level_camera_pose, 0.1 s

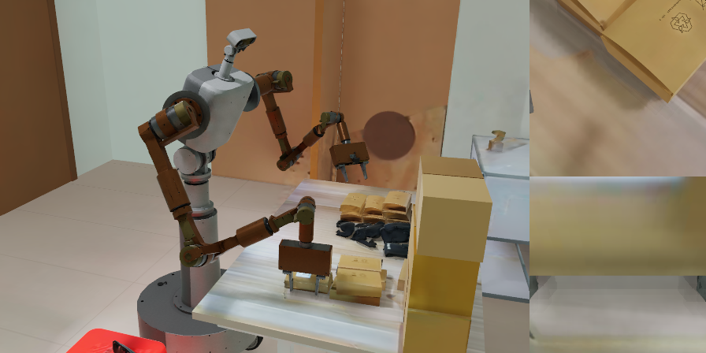R 121 874 1389, -1 100 1, 97 1 -25, 70. L 391 769 2096, 22 79 -57, -94 0 -35, 84. Base. Camera 892, 0 34 94, 100 0 0
R530718597499600501597501475070 L598692774522579443406500465084 B500500500

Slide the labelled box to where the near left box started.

R531718599499600500597501474070
